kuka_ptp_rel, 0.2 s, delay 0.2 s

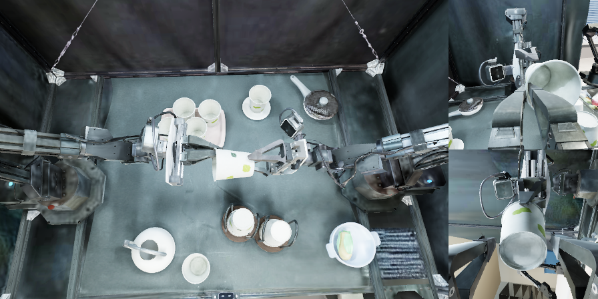R joints -1 -14 60 0 -57 91, -2 -57 274, 1 99 16, -2 16 -99, 61. L joints 10 -6 49 16 -55 -11, 22 10 284, -8 -98 16, -100 8 -2, 1. Camera -175 9 838, 34 -2 -94, -4 -100 1

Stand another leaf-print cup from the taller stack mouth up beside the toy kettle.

R: PTP_REL {A1 -0.29, A2 -9.73, A3 3.15, A4 -0.40, A5 10.89, A6 0.26}
R: GRIP(61.0)
L: PTP_REL {A1 -2.00, A2 -5.64, A3 1.92, A4 -2.81, A5 9.34, A6 1.89}
L: GRIP(0.0)
